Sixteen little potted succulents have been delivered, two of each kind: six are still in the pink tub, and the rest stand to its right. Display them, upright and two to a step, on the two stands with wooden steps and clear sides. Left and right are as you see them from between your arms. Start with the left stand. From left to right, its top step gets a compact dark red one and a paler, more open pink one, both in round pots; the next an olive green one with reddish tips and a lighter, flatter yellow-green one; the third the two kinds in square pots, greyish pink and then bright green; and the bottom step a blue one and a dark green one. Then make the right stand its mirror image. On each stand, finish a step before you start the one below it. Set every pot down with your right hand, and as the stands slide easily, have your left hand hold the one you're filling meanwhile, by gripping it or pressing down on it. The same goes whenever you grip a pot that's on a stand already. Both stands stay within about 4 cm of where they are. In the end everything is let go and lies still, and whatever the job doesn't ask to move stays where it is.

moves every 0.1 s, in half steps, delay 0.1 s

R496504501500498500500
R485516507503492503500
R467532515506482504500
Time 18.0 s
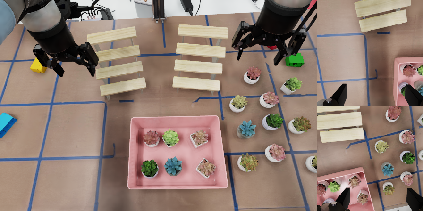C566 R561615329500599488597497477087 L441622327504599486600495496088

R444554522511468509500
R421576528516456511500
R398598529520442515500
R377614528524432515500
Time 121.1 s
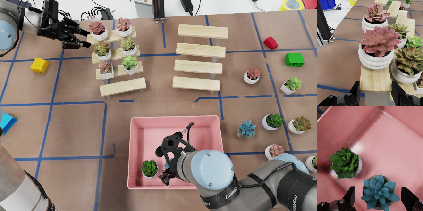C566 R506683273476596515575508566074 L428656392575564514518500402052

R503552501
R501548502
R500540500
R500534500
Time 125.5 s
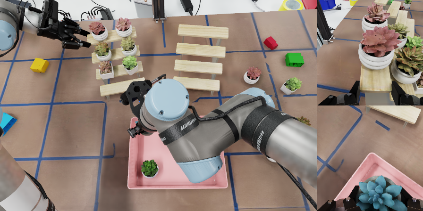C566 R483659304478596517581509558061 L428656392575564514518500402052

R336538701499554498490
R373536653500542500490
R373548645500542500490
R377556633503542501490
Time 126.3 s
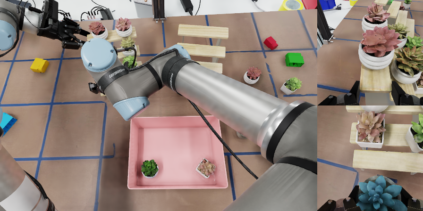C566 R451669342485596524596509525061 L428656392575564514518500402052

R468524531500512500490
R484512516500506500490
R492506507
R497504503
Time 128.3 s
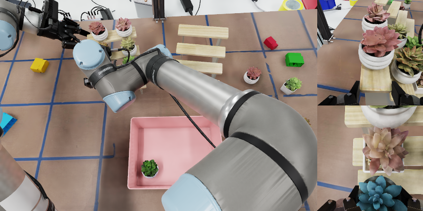C566 R443680351487596525598509518061 L428656392575564514518500402052

R500512506500500500515
R499506504500500500515
R501504504500500500515
R501502502500500500515
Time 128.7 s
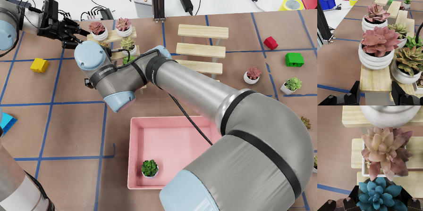C566 R443681352487596525598509518061 L428656392575564514518500402052

R501500502500500500515
hold
hold
hold
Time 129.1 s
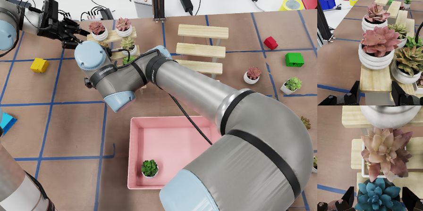C566 R443681352487596526598509519076 L428656392575564514518500402052

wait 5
R503484482
R507468462
R510442436
R514420413
R516406400
R517400391
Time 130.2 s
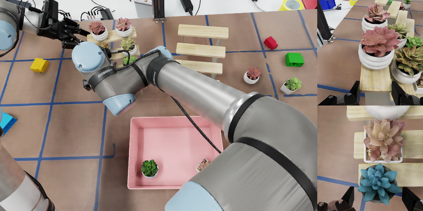C566 R444676346487596525598509518076 L428656392575564514518500402052

R514420415
R510444440
R505468465
R505482482
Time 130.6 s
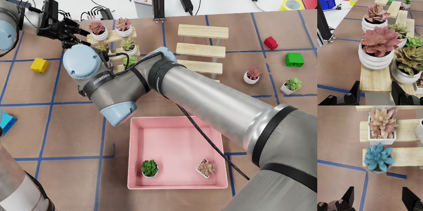C566 R446667336487596525598509518076 L428656392575564514518500402052

R501490489
R501494496
hold
hold
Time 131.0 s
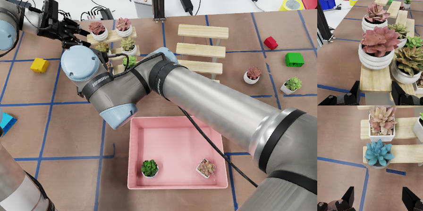C566 R446665334487596525598509518076 L428656392575564514518500402052

hold
R499504503
hold
hold
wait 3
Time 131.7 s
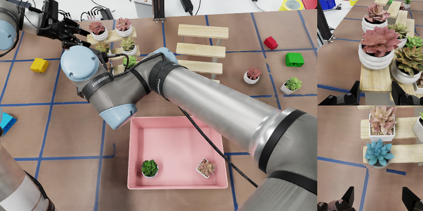C566 R446665334487596525598508518076 L428656392575564514518500402052

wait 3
R506498494500498500500
R518500473498492501500
R540502443496484501500
R565502403495474504500
R590506365495464504500
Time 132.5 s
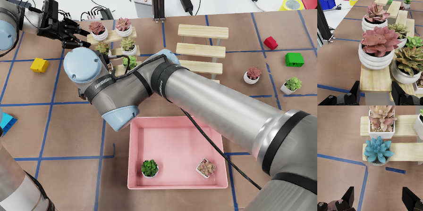C566 R447665333486596525598509520076 L428656392575564514518500402052

R612512329496456506500
R627520298496450506500
R640528277496446508500
R610524323496458508500
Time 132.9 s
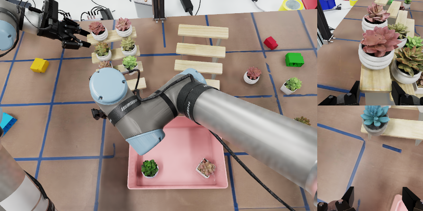C566 R460667313480596520592511537076 L428656392575564514518500402052

R611530318496458508500
R610532321499460509500
R609536319499460509500
R599534333499464509500
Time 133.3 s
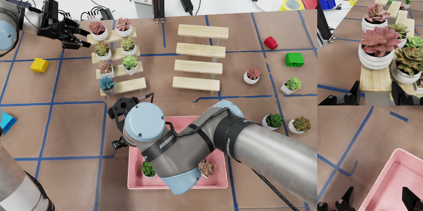C566 R474670291474596514583515553076 L428656392575564514518500402052

R578528367500472506500
R552520409499482504500
R531512446501490502500
R515506470
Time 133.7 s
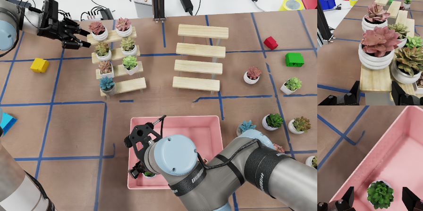C566 R483674274470595510575517563076 L428656392575564514518500402052

R508504485
R503502491
R503500495
R503500495
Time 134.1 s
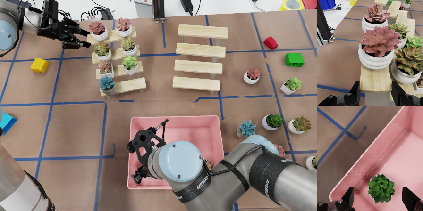C566 R485674272470595510575517564076 L428656392575564514518500402052

hold
hold
hold
hold
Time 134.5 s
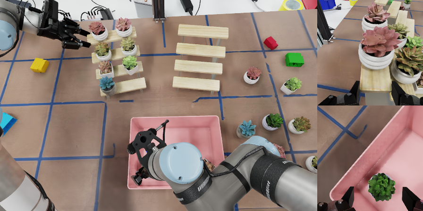C566 R485674271469595510574517565076 L428656392575564514518500402052

hold
R499512503
R499524503
R499536503
R500544500
R500548500
R502550499
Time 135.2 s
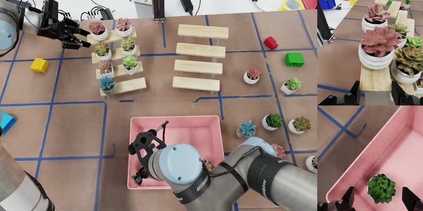C566 R485678271469595510574517565076 L428656392575564514518500402052

R502544499
R502544499
R502546499
R500548500
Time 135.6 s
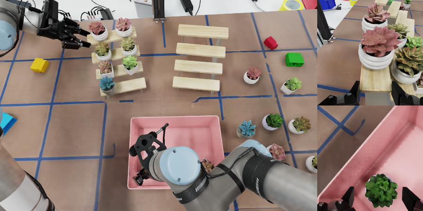C566 R485683271469595510574517565076 L428656392575564514518500402052

R500550500
R501552502
R500552500
R502548499
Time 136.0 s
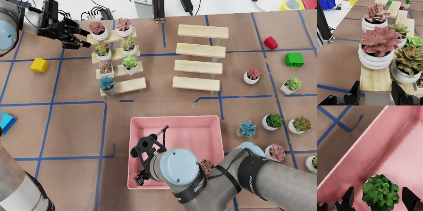C566 R485688271469595510574517565076 L428656392575564514518500402052

R502540499
R502534499
R503524501500500500460
R503516501500500500460
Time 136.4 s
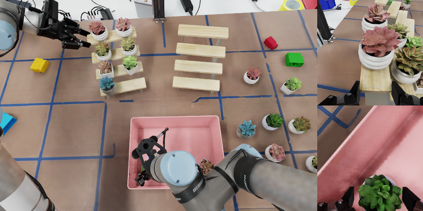C566 R485693271469595510574517565076 L428656392575564514518500402052

R501510502498500501460
R500506500
R500504500498500501460
R502504499500500500460
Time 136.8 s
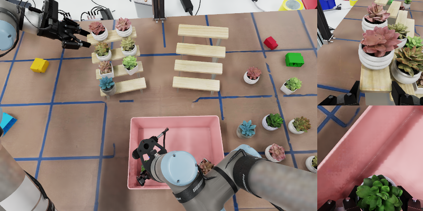C566 R485694271469595510574517565062 L428656392575564514518500402052

R502504499499500498460
R502504499499500498460
R502504499
R502504499
R502504499
R502504499
R501478497
R501454497
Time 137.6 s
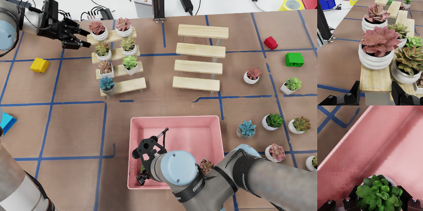C566 R485694272469595510574517565062 L428656392575564514518500402052

R501414508
R495378523
R490370554
R487370582
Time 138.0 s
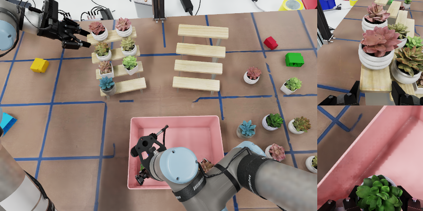C566 R485687272470595510574517565062 L428656392575564514518500402052

R482376607
R479384623
R476388632
R475390636
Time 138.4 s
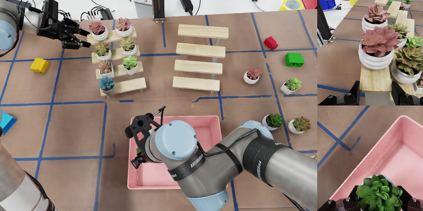C566 R483672284470595510574517565062 L428656392575564514518500402052

R476390638
R477394640
R482420607
R488444573
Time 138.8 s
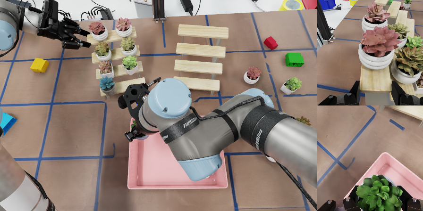C566 R480659300470595510574517565062 L428656392575564514518500402052

R493468542
R496484520
R497492511
R499496504
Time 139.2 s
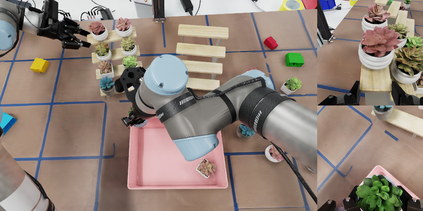C566 R479654307470595510574517565062 L428656392575564514518500402052

hold
hold
hold
hold
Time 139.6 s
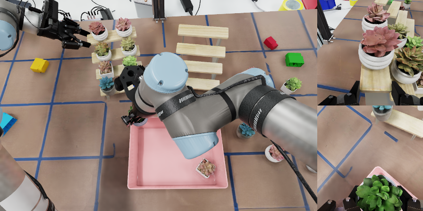C566 R479654307470595510574517565062 L428656392575564514518500402052

R496506520500506500490
R484524573500524500490
R470552645499546498490
R458586712499568498490
R466578684500560500490
R466600705500568500490
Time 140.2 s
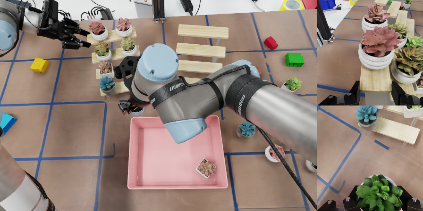C566 R476659321472595514584517552062 L428656392575564514518500402052

R472608697503568501490
R476598670503560501490
R484574625503544501490
R490548577503528501490
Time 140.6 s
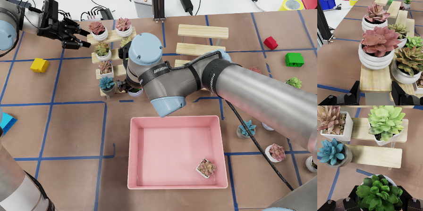C566 R472670344477595521595517528062 L428656392575564514518500402052

R495526542501516502490
R498514520500508500490
R499506511
R499504504
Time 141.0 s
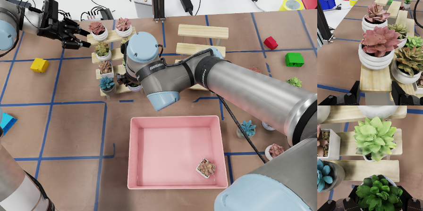C566 R471675351478595523597517519062 L428656392575564514518500402052

hold
hold
hold
hold
